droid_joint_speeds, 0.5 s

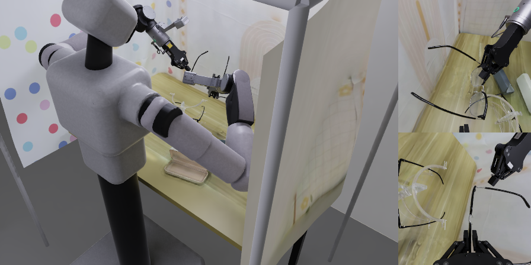R joints 31 42 -35 -110 -16 4 54, 463 -16 237, 43 71 -55, 62 21 75, 6. L joints -51 49 43 -94 -23 40 -66, 488 115 253, 21 -67 -71, -97 -25 -4, 0. Camera -521 -787 1060, 59 49 -65, 64 -77 0

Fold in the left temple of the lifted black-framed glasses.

[-0.27, -0.40, 0.44, 0.00, -0.34, -0.15, 0.38, 1.00, 0.00, 0.00, 0.00, 0.00, 0.00, 0.00, 0.00, 1.00]
